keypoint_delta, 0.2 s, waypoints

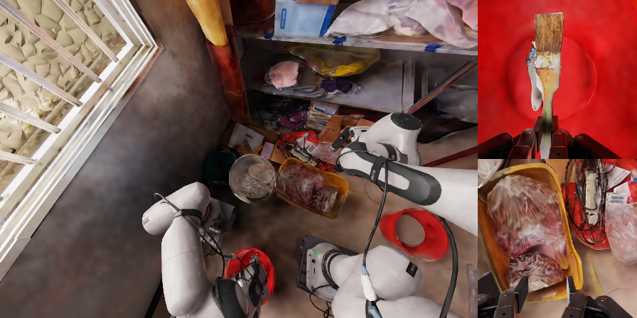R 352 768 237, -8 100 -2, 71 7 70, 49. L -102 1169 -368, -2 100 2, 96 2 -27, 15. Camera 1346, -16 92 36, 99 17 0

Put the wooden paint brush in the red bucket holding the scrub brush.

R500500500497500497503500503 L499561497491499497519501489
